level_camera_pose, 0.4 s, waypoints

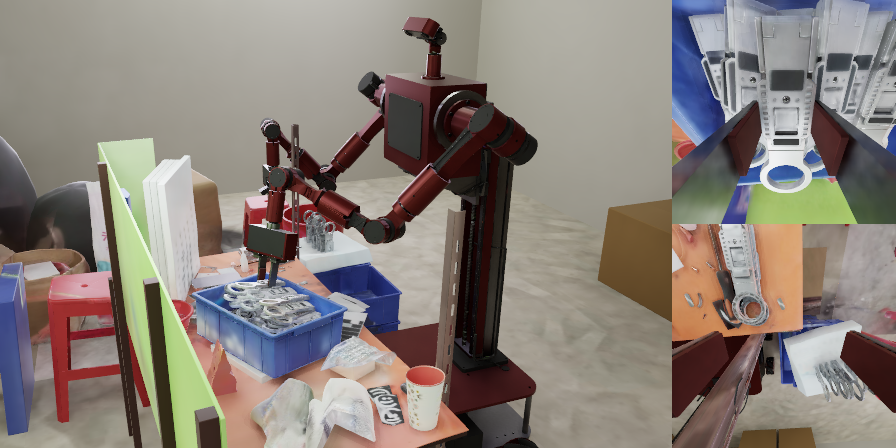R -225 751 2229, -1 100 2, -34 -2 94, 92. L -193 759 1624, -13 96 -25, 74 -7 -67, 38. Camera 917, 0 34 94, 100 0 0
R444688807499600502466498594092 L452690656487596475574493433038

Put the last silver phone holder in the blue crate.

L452690656487596475574493433030
